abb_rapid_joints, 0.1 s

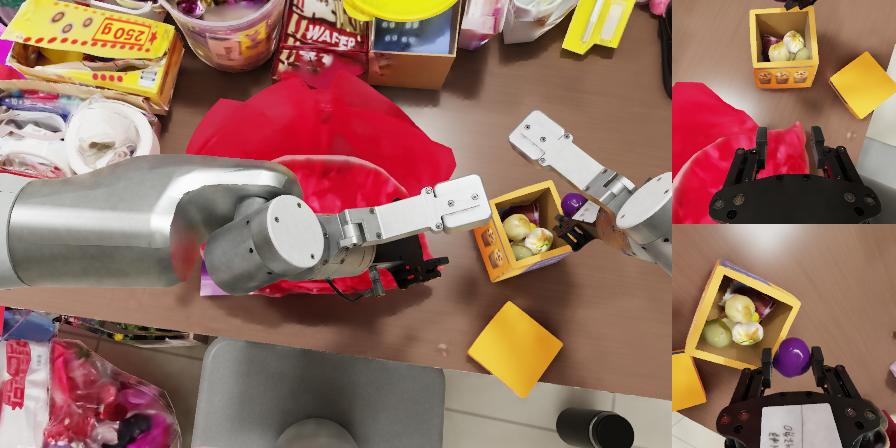R joints 98 72 -110 -125 78 68 -11, 372 -264 140, 34 -2 -94, 76 -58 29, 35. L joints -63 34 82 -125 -90 51 30, 305 -91 169, 25 -62 -74, -93 -37 0, 39. Camera 149 8 865, 23 0 -97, 12 -99 2
T_ROB_R: MoveAbsJ [97.5,71.6,-110.2,-125.5,78.0,67.7,-11.2], vmax, fine, tool0;
T_ROB_R: g_MoveTo 35.4;
T_ROB_L: MoveAbsJ [-62.9,33.7,81.6,-124.6,-89.8,51.4,29.7], vmax, fine, tool0;
T_ROB_L: g_MoveTo 38.6;

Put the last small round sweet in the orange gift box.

T_ROB_R: MoveAbsJ [100.5,70.3,-112.7,-126.9,78.2,67.7,-10.8], vmax, fine, tool0;
T_ROB_R: g_MoveTo 32.3;
T_ROB_L: MoveAbsJ [-63.6,34.0,82.5,-124.7,-89.9,50.5,29.6], vmax, fine, tool0;
T_ROB_L: g_MoveTo 37.8;
